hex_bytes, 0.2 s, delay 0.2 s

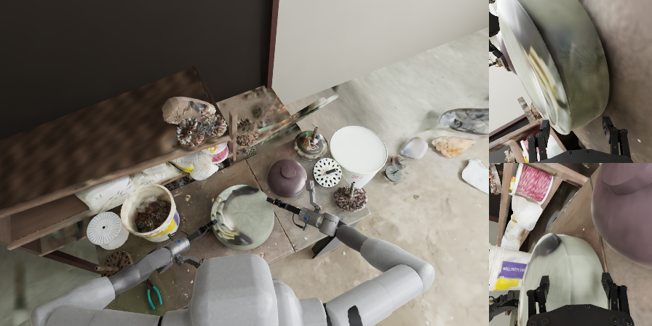R 100 1139 453, -78 34 52, 51 83 23, 72. L -166 1141 340, 59 54 60, -51 83 -24, 72. Camera 1210, -2 87 49, 100 2 0

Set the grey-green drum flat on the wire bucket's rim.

7E27EC8158008008000008097EE824800800800005
